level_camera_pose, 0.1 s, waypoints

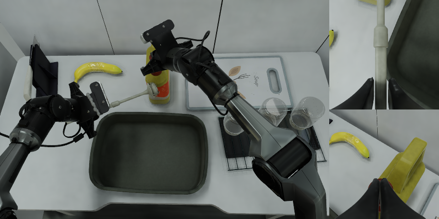R -56 612 487, -45 64 62, 81 0 59, 0. L -229 697 362, 21 88 43, 36 34 -87, 15. Camera 869, -4 89 46, 100 5 0
R486653372455564562581500559000 L443674341521588543536534413015

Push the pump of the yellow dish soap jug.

R486654372456566561581500559000 L443673342520588543538534414000
